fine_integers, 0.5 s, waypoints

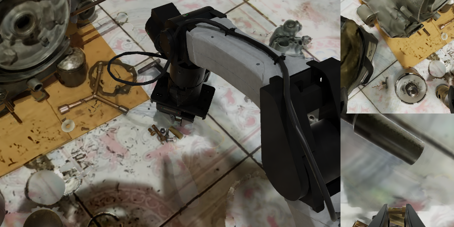R 393 -88 24, -1 0 -100, -36 -93 0, 17. L 275 316 299, 44 -4 -90, -2 -100 3, 98. Camera -9 -5 714, 51 -8 -85, -4 -100 7
39341,-8817,2411,-30878,5759,198,1732,27520,31567,29943,30288,-157,6953,9820

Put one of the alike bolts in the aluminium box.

36092,-27903,10748,-31379,1271,166,1374,27523,31562,29959,30283,-157,6964,9820
